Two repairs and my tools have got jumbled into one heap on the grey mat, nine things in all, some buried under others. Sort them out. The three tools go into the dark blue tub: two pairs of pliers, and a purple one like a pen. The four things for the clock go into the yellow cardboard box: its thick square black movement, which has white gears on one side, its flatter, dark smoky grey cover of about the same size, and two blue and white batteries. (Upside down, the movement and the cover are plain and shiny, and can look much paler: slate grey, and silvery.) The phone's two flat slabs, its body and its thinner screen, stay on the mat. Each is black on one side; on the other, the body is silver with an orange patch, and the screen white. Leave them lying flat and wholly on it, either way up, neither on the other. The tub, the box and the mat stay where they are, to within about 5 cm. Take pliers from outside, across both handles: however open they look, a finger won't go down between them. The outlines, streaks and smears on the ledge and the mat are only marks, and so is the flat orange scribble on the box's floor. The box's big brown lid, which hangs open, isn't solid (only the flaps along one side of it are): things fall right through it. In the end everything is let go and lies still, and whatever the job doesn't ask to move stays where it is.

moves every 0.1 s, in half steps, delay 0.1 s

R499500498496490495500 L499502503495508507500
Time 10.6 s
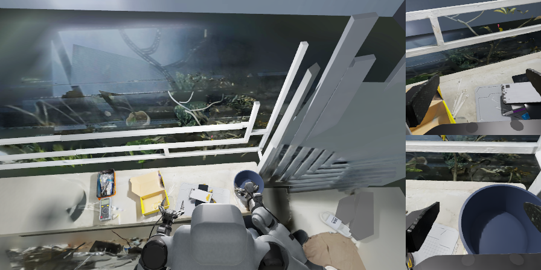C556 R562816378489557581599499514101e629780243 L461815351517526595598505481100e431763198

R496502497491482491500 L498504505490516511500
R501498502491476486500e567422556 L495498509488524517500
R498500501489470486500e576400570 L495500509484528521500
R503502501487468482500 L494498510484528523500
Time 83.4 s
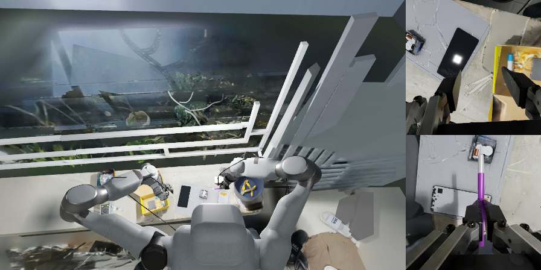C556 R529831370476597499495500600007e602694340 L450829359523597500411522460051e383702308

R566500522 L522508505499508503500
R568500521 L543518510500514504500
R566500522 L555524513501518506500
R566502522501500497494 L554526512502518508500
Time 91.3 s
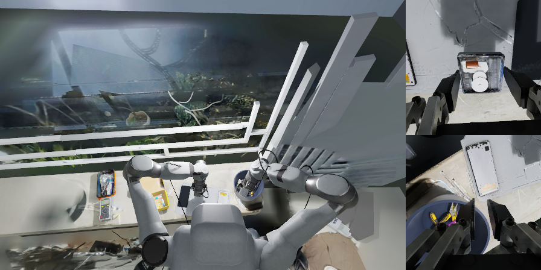C556 R555817360475597502411477540019e625687315 L495847371500600500401500512053e423723353

L435486485500490500490
L437486484500488500490
L437488484500488500490
L435490485500490500490
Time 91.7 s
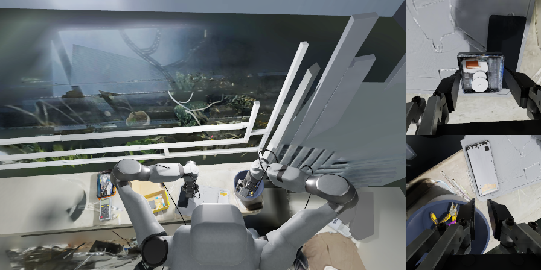C556 R555817360475597502411477540019e625687315 L483845368499600500400499505053e413720347

L435492485502490499490
L437494484502488499490
L436496482499488498490
L437496484499488498490
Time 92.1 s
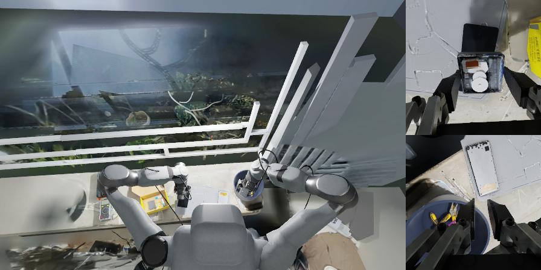C556 R555817360475597502411477540019e625687315 L470844366500600500400500497053e402719339

L435498485500488500490e458486454
L437498484500488500490e460488455
L435498485500488500490
L437498484500488500490
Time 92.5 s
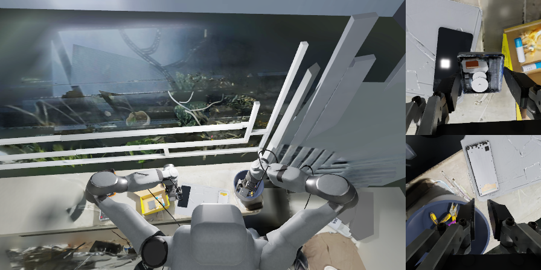C556 R555817360475597502411477540019e625687315 L455843363500600500401500487053e391717328

L437500484500490500490
L437500484499490498490
L438498486499488498490
L437498488502486499490
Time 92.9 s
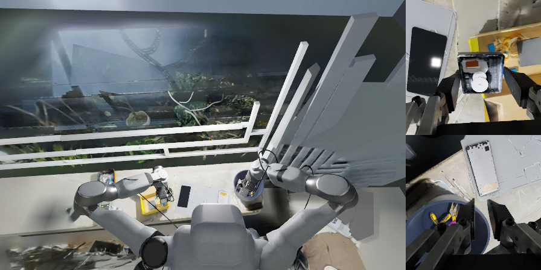C556 R555817360475597502411477540019e625687315 L441843360500600500402500480053e383718316

L437498488502488499490
L434500483500488500490
L433500486500488500490
L437518488500488500490
